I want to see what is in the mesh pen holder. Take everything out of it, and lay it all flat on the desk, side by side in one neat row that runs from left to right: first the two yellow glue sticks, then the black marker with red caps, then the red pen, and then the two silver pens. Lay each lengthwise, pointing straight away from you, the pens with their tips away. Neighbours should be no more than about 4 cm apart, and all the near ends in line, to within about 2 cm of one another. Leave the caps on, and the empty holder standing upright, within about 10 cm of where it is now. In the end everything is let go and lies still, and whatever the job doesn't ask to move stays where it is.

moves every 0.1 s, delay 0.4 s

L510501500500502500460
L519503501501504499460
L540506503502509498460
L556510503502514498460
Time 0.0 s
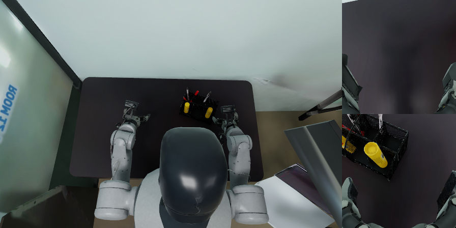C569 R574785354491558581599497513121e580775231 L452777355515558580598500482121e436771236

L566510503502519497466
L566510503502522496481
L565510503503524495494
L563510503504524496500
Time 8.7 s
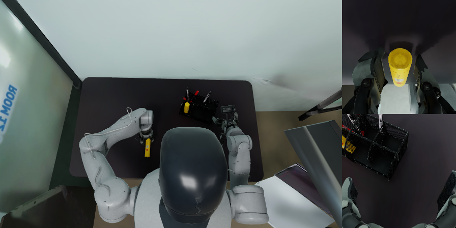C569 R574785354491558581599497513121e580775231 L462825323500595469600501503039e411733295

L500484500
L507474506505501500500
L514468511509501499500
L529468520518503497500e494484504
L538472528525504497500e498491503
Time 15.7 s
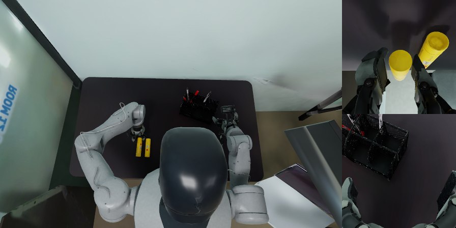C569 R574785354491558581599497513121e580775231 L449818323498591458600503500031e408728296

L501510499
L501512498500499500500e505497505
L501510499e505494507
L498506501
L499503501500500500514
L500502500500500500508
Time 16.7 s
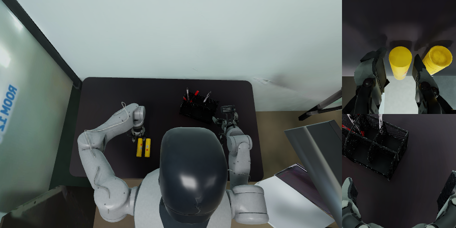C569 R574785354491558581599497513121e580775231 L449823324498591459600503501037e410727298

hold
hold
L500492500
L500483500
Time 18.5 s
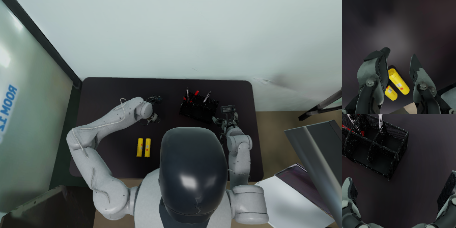C569 R574785354491558581599497513121e580775231 L477800352528595511587479455026e405715299

L538492534518512488500
L539493536517511489500
L535498531513509492500
L530502527510506495500
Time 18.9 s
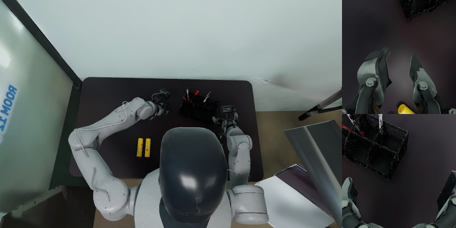C569 R574785354491558581599497513121e580775231 L491796366550581531571482431026e407719299

L520504519505503497500
L512506510
L504505505
L502503501
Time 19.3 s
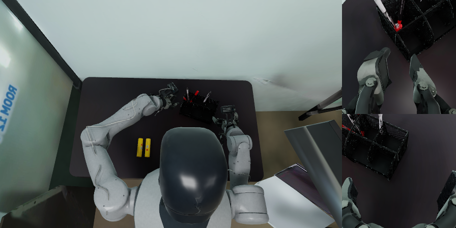C569 R574785354491558581599497513121e580775231 L508793382567563539556491417026e417724303

hold
hold
hold
hold
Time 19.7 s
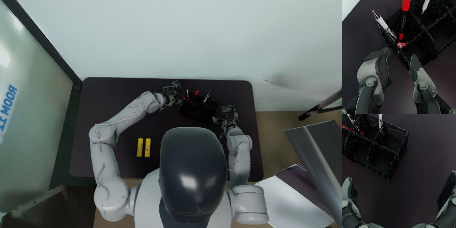C569 R574785354491558581599497513121e580775231 L511795384568562539555491417026e423726305

hold
hold
hold
hold
L505504503
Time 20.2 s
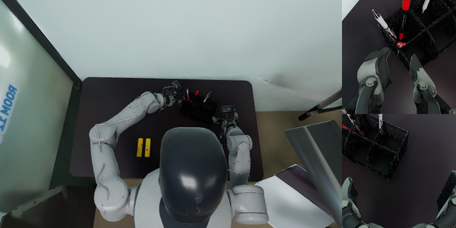C569 R574785354491558581599497513121e580775231 L511795384568562539555491417026e424727306

L510508505
L516514508
L518518510
L514515508
L508510505
L501504502500500500481
L499500499500500500480
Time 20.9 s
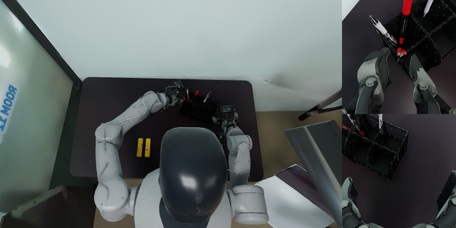C569 R574785354491558581599497513121e580775231 L516799387568562539555491417026e429728307

L499499499500500500489
hold
hold
hold
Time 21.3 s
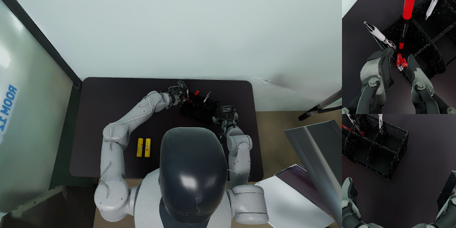C569 R574785354491558581599497513121e580775231 L519802389569562538555491417011e436730308

L499491500500500500490
L499482500
L500460502
L501443502
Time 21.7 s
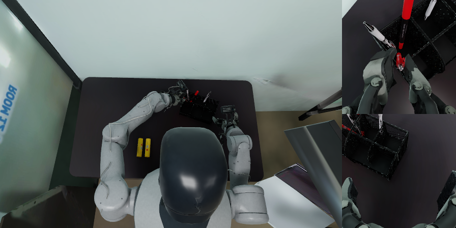C569 R574785354491558581599497513121e580775231 L519802388569562538555491417010e435729308

L501432503
L501431502501500500490
L495440493497497503490e483483499
L491450484493494505490e482486497
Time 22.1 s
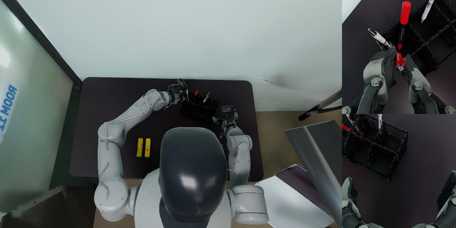C569 R574785354491558581599497513121e580775231 L518793388568563538555491417010e431726308

L483468467487491506490
L475482454485489508490
L473497450483489510490
L474506451482488511490
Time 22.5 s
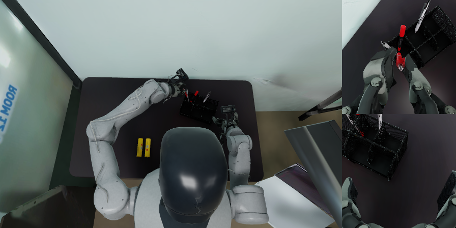C569 R574785354491558581599497513121e580775231 L516767385562569537560489421010e422716308

L475512454481487512490
L475517455480488512490e497501498
L476522458480487512490e500503500
L478525460480486512490
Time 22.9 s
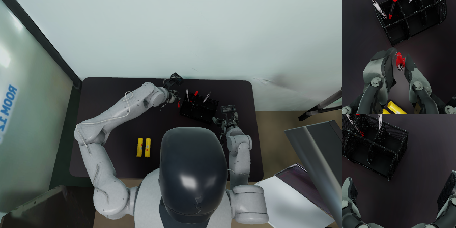C569 R574785354491558581599497513121e580775231 L504764365545585528576481438010e414712306

L479530460479487512490
L480532462480487512490
L479537464480486513490e507499504
L480541463480487512490e509501505
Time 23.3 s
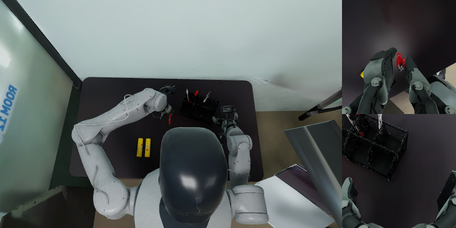C569 R574785354491558581599497513121e580775231 L494772347523597507590481462010e413712305

L480544468482488512490
L481548471483488511490
L486547475486491508490
L490542481489494506490
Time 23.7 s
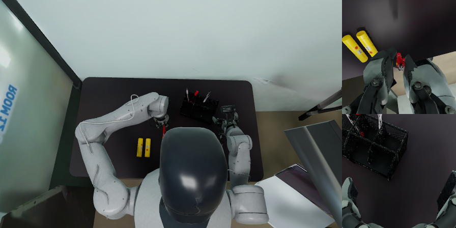C569 R574785354491558581599497513121e580775231 L487784333509598484598488482010e415713306

L495529488494497503490e510505503
L498519492e506498503
L497507499
hold
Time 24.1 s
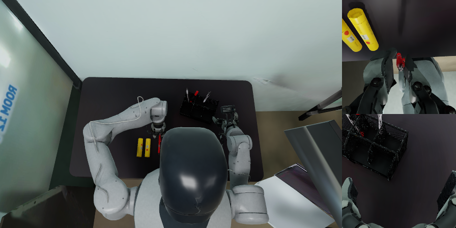C569 R574785354491558581599497513121e580775231 L481801324499594465600500498010e419718307

hold
hold
hold
hold
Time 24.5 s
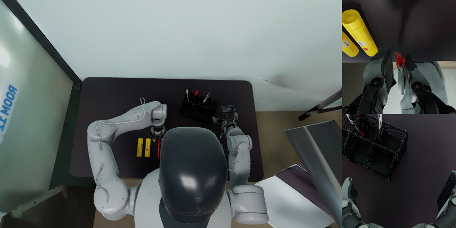C569 R574785354491558581599497513121e580775231 L480808321498592461600502500010e421719307

hold
L501494499503509496490
L502489498505519492490
L504484497507526491490
L506483496508529491490e494478502
L510482496509533490490e497476504
L511482496510536491490
L513483496511539492490
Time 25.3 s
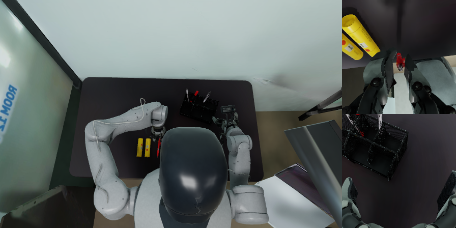C569 R574785354491558581599497513121e580775231 L481805320499594466598494481010e420717307

L515484495511541492490
L514488494511544494490
L512491494512546496490
L506495494512547498490
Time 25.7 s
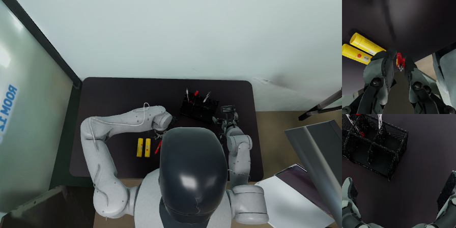C569 R574785354491558581599497513121e580775231 L484798319499598481569487429010e419708308

L501498494512547499490
L495503494511547502490
L490506494511546504490
L485510494511544506490e492503496
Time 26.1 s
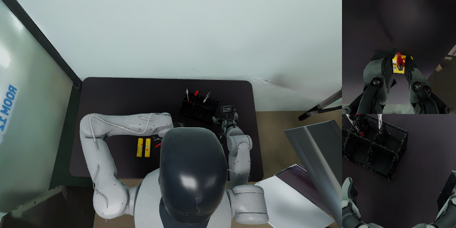C569 R574785354491558581599497513121e580775231 L488794319500600499508499400010e420702309

L482513493511542507490e489508495
L484517491509539508490
L484518491509537510490
L487519492508533510490
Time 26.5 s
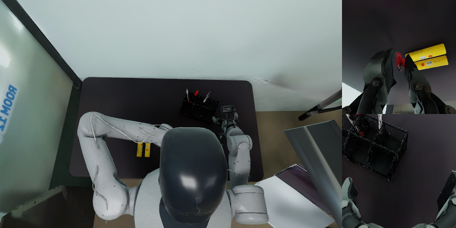C569 R574785354491558581599497513121e580775231 L487796319500599515449513415010e420698309

L490519492507531510490
L494517493507527510490
L495516493506524510490e532492512
L498520489503514506504e532497511
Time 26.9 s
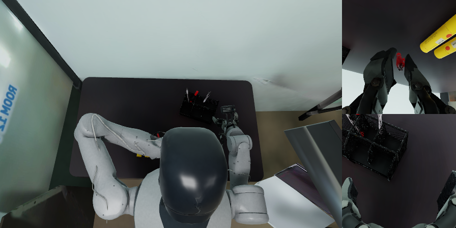C569 R574785354491558581599497513121e580775231 L481802318501595531407513465010e420700309

L498523488501504502500
L499528486
L499531485
L499528488499500501490e516519502
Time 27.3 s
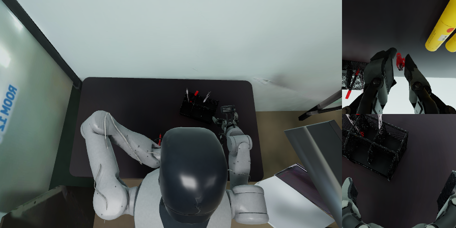C569 R574785354491558581599497513121e580775231 L481809315501592539400502497010e427701312

L499524490e515515501
L499516494499501500504
L499511495
L499506497500500500514
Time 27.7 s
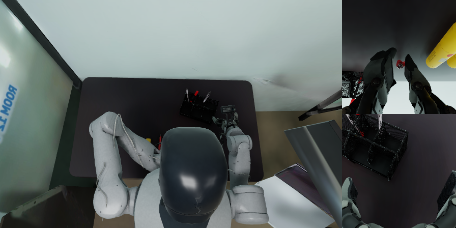C569 R574785354491558581599497513121e580775231 L480820311501592539400503497011e433707313

L499503498500500500510
L500502498500500500506
hold
hold
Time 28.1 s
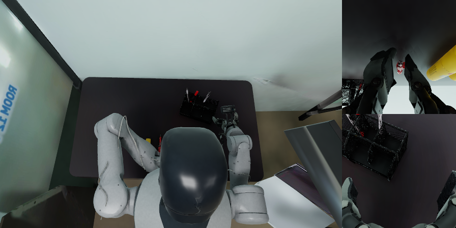C569 R574785354491558581599497513121e580775231 L480824310501592539400502498013e436711313

hold
hold
hold
hold
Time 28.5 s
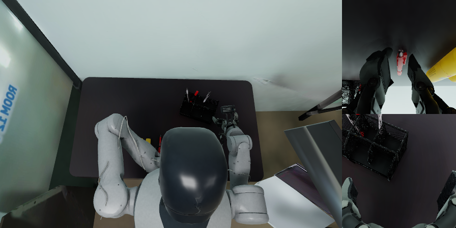C569 R574785354491558581599497513121e580775231 L480825309501592539400502498020e435711313

hold
L500491500
L500482500
L506472510499495496507
L511467519498491492507
L519468532497485486505
L524473539496480483500
L524477543496477481500
L524480541496477480500
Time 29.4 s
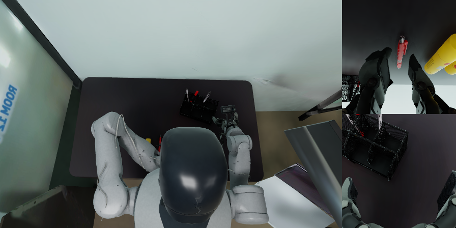C569 R574785354491558581599497513121e580775231 L481817310502593537400505493024e432706313

L521483539495477480500
L521484536495476479500
L520487534495476480500
L520488532494477480500
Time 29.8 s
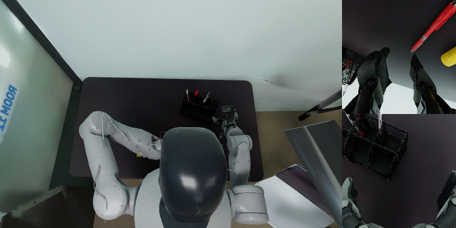C569 R574785354491558581599497513121e580775231 L489808324516593533411527464027e423700310

L519489532494476479500e488522492
L518489533494476479500e490524492
L519491531494476479500
L519490531494476479500
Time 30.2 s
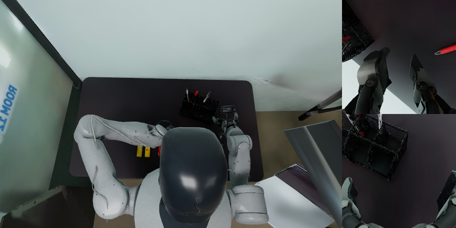C569 R574785354491558581599497513121e580775231 L497803338532589533440546435027e416703307

L519491530494477480500
L520492532494477480500
L522492532494477479500
L521492533494477479500
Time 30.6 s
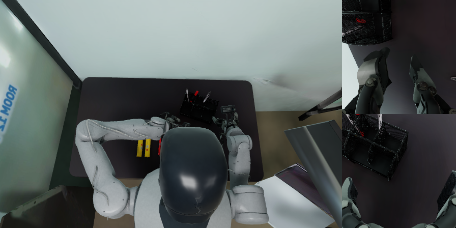C569 R574785354491558581599497513121e580775231 L505799350545580540482551416027e413712305

L523492534494477480500e517531497
L524492536494477480500e522532497
L526493537494478480500
L526494540495479481500
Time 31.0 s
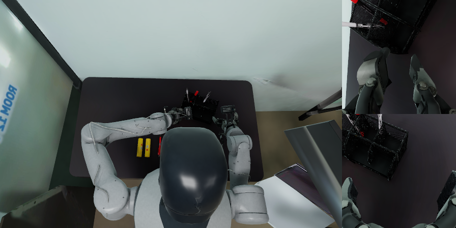C569 R574785354491558581599497513121e580775231 L514796364553568551532540414027e418722304

L525496537496483484500
L523499533496487487500
L515501524498493493500
L510502516500497498500
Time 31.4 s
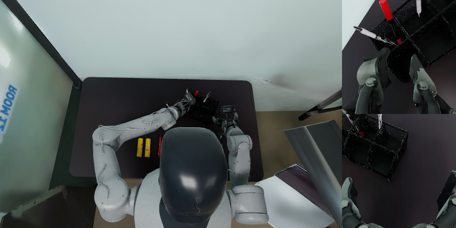C569 R574785354491558581599497513121e580775231 L525794379551558563567519428027e428732304

L504502508
L502499503
L500498501
L501498501
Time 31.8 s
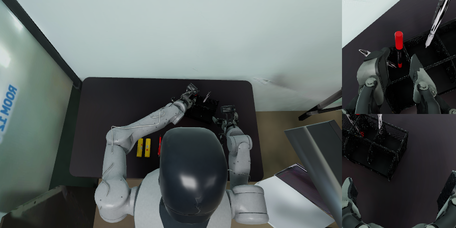C569 R574785354491558581599497513121e580775231 L532795389550554568577509436027e439737305

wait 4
L504502505
L507506510
L510511515
L512514519
L509511515
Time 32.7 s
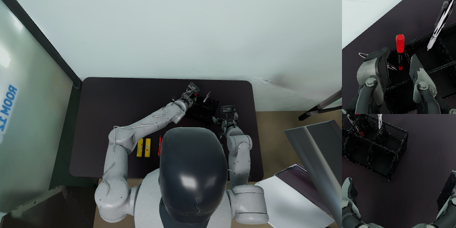C569 R574785354491558581599497513121e580775231 L533795390550554568577509437027e443737305

L505507511
L501502505499500500481
L499499500499500500481
L499498500500500500488
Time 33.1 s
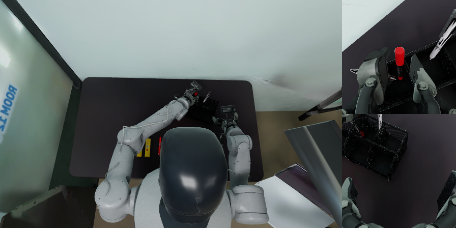C569 R574785354491558581599497513121e580775231 L538800396550554567576509436027e452737305

L499499500500500500495
L499500500500500500495
L499500501500499500495
L499491501500499500486
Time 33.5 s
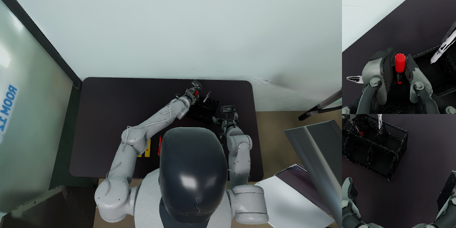C569 R574785354491558581599497513121e580775231 L539801396550555567576508436014e456737304

L499481500
L500459501
L499443502
L499439501500500500490
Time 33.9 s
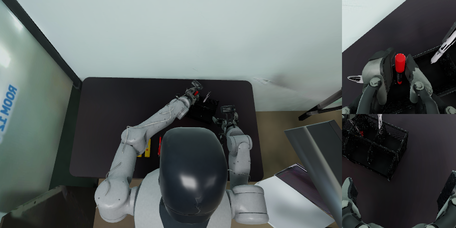C569 R574785354491558581599497513121e580775231 L538800396550555567577508436014e455736305

L498446499
L485464485495497502490e476491502
L472478473490495503490e467497498
L463495462486493503490
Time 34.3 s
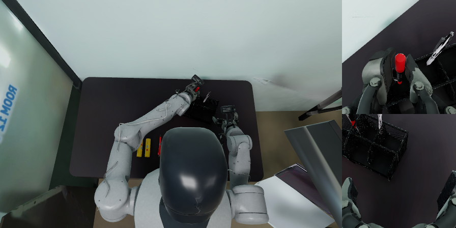C569 R574785354491558581599497513121e580775231 L538784396549556567577508437014e448731308

L458507457483491504490
L458516455480490506490
L459518457479490506490
L461520459479490506490
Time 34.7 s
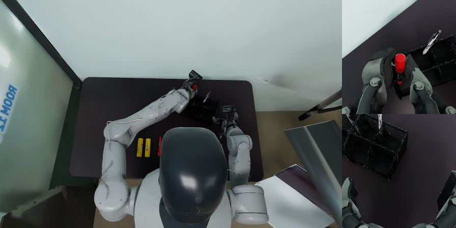C569 R574785354491558581599497513121e580775231 L528771386542566562582503442014e437727309

L461522462479489507490
L462525462478488507490e489502495
L462527463478488507490e490502495
L464530463478488506490
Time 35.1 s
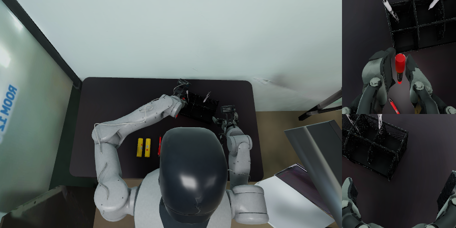C569 R574785354491558581599497513121e580775231 L511778368526586543590495456014e426726307

L463533463478488507490
L463537463478488507490
L463539463478489507490e492500496
L464544464480490506490e493502496
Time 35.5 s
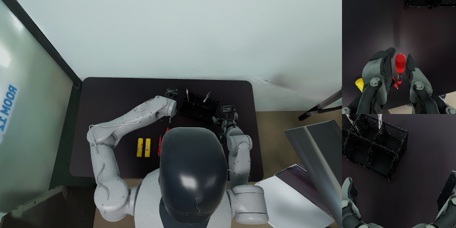C569 R574785354491558581599497513121e580775231 L498786354513597520596493472014e422726305

L463546468482490507490
L471543473486492506490
L478540477489495504490
L488528485494498501490
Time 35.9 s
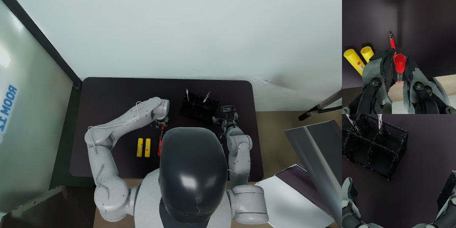C569 R574785354491558581599497513121e580775231 L483802338503599487600496491014e419728303

L492520490498499501490e499498501
L496509495e499494503
L494502500
L497500501
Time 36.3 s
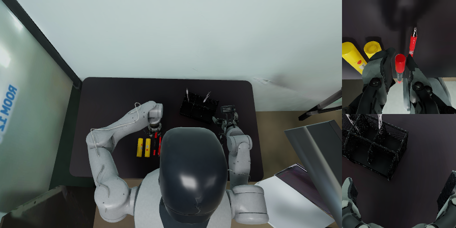C569 R574785354491558581599497513121e580775231 L474815330499596473600501499014e419731301

hold
hold
hold
hold
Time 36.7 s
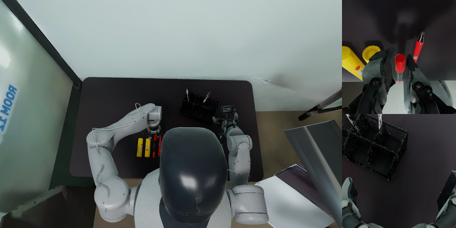C569 R574785354491558581599497513121e580775231 L473819328499596471600501500014e419731301

hold
L500504501500499500504
L500507502
L501512502
L502514502501500500500
L502511500e504498503
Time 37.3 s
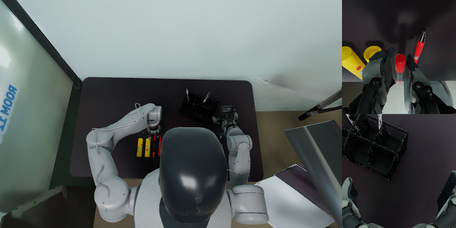C569 R574785354491558581599497513121e580775231 L473819328498596471600502500014e419731301

L502507499e503495504
L500503501500500500514
L500502501500500500508
hold
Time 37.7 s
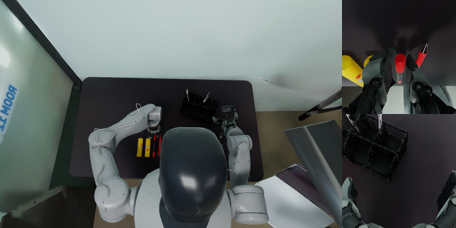C569 R574785354491558581599497513121e580775231 L473824329499596472600502501014e420733301

hold
hold
hold
L501491500
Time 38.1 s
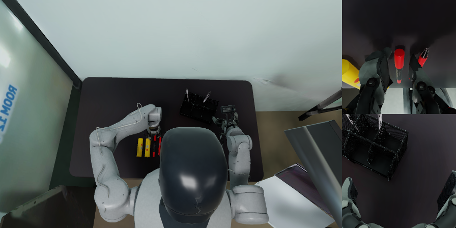C569 R574785354491558581599497513121e580775231 L473825329498596472600502501022e421732302

L501481500
L507469511504500498504
L514463521508501497500
L526461535514502495500
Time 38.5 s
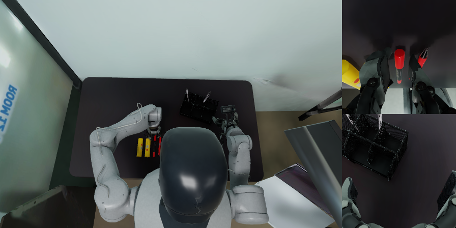C569 R574785354491558581599497513121e580775231 L473824329498596472600502501022e420731302

L533464545519502494500
L537468548522503493500e507490507
L538471548523503492500e507495505
L537474547524503492500
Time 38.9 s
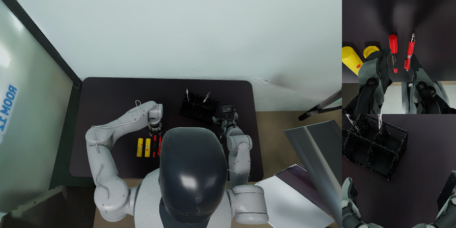C569 R574785354491558581599497513121e580775231 L478812336502598482600498500024e419726304

L537476547524503492500
L538480545523504492500
L539481546523504493500
L538484548521502493500
